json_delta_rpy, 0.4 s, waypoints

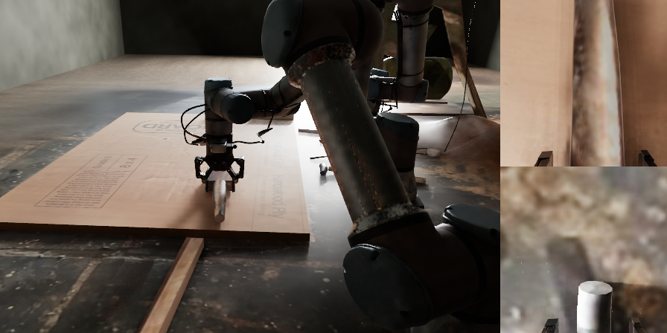R 55 -714 22, 21 1 -98, -8 100 0, 59. L 494 -247 42, 0 0 -100, 99 14 0, 71. Camera 276 890 536, 11 -93 -34, -99 -12 1

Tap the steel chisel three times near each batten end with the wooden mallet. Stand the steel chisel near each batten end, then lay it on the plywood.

{"right": {"position": {"x": 0.3, "y": 0.5, "z": -1.6}, "rotation": {"roll": 0.0, "pitch": 0.0, "yaw": 0.1}, "grip": 0.21}, "left": {"position": {"x": 0.4, "y": -0.7, "z": -1.2}, "grip": 0.33}}
